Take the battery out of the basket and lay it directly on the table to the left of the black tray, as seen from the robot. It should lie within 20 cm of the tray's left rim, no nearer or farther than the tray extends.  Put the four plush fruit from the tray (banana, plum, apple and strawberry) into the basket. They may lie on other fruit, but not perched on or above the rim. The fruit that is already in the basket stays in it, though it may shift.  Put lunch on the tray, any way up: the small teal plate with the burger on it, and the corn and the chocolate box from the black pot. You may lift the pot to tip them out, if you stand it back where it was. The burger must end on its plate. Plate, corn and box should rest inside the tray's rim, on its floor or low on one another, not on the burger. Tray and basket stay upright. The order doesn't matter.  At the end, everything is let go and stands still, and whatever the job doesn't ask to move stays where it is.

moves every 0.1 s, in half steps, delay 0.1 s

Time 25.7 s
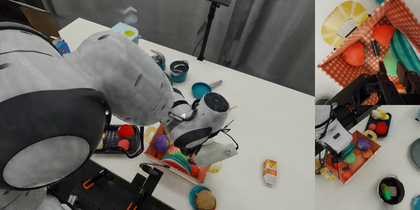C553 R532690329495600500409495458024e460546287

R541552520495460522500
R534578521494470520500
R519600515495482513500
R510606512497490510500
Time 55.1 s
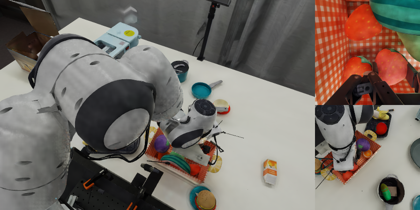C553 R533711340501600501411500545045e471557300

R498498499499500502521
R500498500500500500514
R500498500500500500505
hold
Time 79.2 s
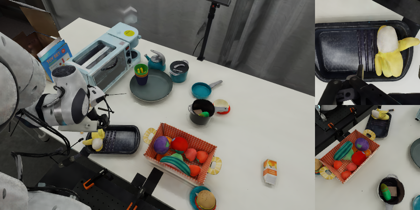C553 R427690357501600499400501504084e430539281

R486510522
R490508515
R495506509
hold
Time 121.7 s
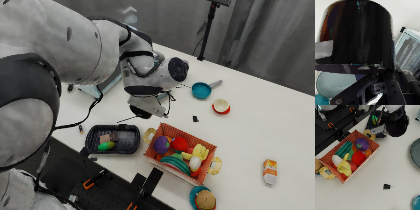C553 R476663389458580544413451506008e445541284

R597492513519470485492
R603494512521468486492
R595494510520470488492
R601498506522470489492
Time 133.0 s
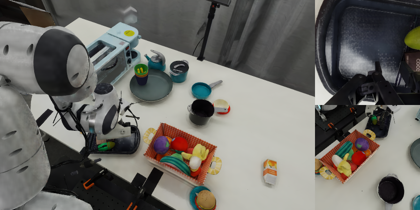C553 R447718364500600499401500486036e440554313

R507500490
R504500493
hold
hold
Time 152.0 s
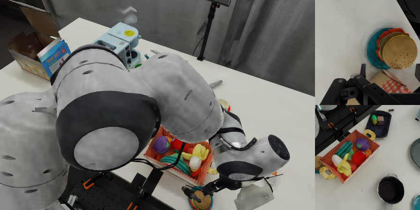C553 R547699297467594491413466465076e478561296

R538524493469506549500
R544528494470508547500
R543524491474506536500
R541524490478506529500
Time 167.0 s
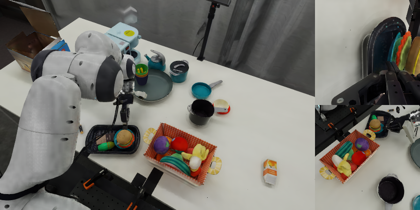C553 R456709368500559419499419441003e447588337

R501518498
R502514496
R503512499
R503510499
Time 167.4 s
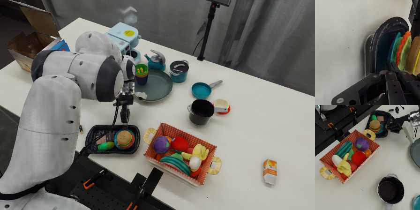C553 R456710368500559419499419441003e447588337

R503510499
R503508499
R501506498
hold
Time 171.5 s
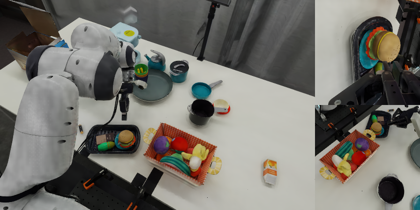C553 R456697374499560420499420440012e447584335

R501420514500500500540
R501388519500500500540
R501370523503500499540
R500396516503500499540
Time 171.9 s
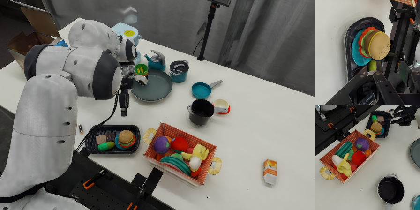C553 R456688376499559419499419441037e447582334

R498428508503500499540
R498464499502500501538
R497488494500500500530
R498496492500500500521
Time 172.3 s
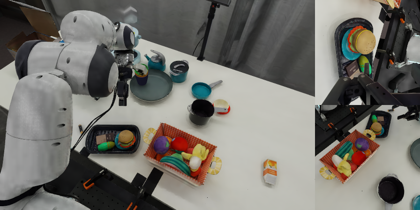C553 R457677379499560420499420440076e446578332

R498498492500500500513
R498498492
R498498492
R498498492
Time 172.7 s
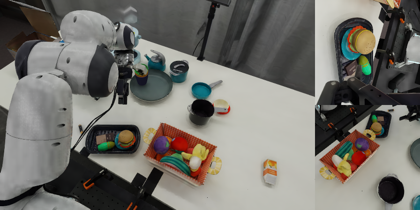C553 R456677378499560420499420440089e446578332

R498498492
R499498493
R500496496
R504496497
R503496499
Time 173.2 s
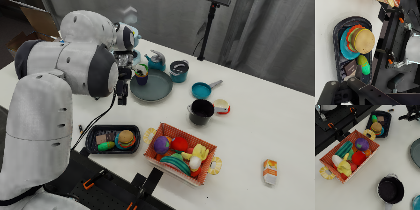C553 R456677378498560420500420440089e446578332

R504498500
hold
hold
R501504503
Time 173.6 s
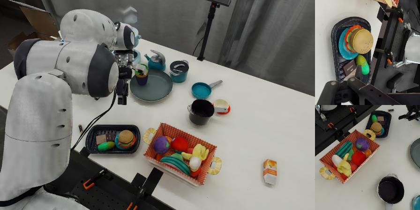C553 R456676377498560420500420440089e446577331

R501506503
R501504503
R501502503
hold
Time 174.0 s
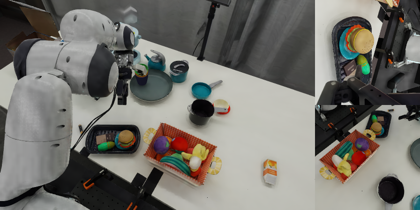C553 R456677377498560420499420440089e446577331

hold
hold
hold
hold
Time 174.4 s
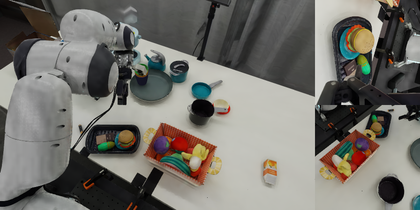C553 R456677378498560420499420440089e446577331

hold
hold
hold
hold
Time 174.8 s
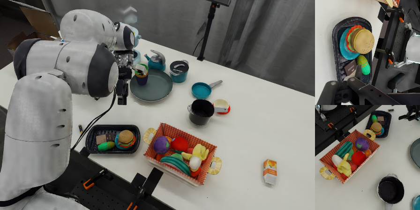C553 R456677378498560420499420440089e446577331

hold
hold
hold
hold
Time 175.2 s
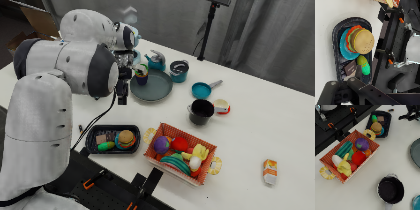C553 R456677378499560420499420440089e446577331

done
